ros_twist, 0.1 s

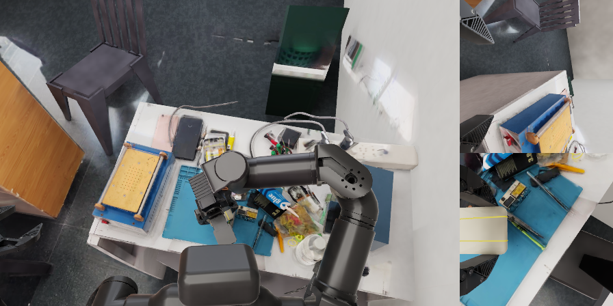R 291 9 76, 7 -10 -99, -41 90 -12, 75. L 266 557 129, 72 -39 -57, -48 -88 -1, 103. Camera 16 -36 1093, 43 2 -90, 2 -100 -1

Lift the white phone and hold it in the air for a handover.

right_twist: {linear: {x: 0.053, y: 0.024, z: -0.012}, angular: {x: 0.25, y: -0.29, z: 0.29}}
right_gripper: {position: 0.055}
left_twist: {linear: {x: 0.000, y: 0.000, z: 0.000}, angular: {x: 0.00, y: 0.00, z: 0.00}}
left_gripper: {position: 0.103}
